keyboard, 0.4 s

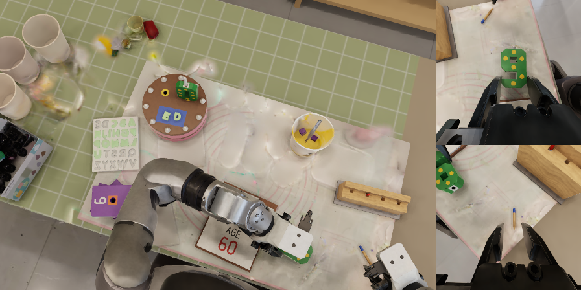R 308 886 -10, -24 86 44, 89 1 46, 30. L 135 886 31, 49 82 -30, -52 0 -85, 40. Camera 924, 0 97 25, 100 0 0

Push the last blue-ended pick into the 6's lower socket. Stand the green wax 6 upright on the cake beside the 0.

R> d2 f7 w1 L> x40
